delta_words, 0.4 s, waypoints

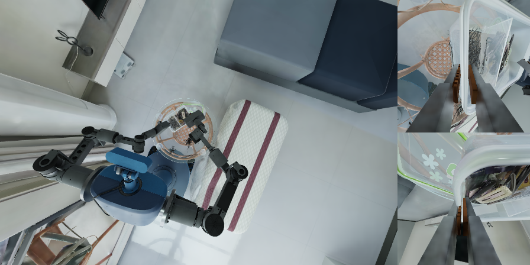R -66 1069 181, -33 83 46, -84 -3 -55, 2. L -236 1073 92, 39 86 33, 71 -51 48, 9. Camera 1168, 0 100 3, 100 0 0

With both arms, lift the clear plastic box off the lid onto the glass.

R left 70 down 8 near 51 ccw 3 close 2 L left 65 down 8 near 61 ccw 3 close 6
